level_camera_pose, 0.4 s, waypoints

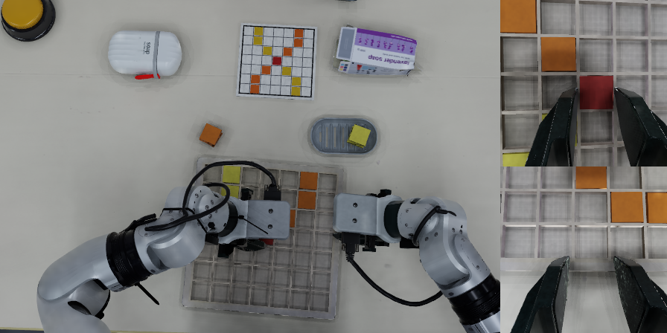R 115 846 74, -60 80 4, 8 0 100, 34. L 1 845 56, 50 85 -14, -9 -10 -99, 28. Camera 864, -2 98 18, 100 2 0
R529712268440580504508500600034 L500711264550585486491490401028

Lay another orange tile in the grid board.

R529713268441581505509501600034 L500707265551585488492491401039
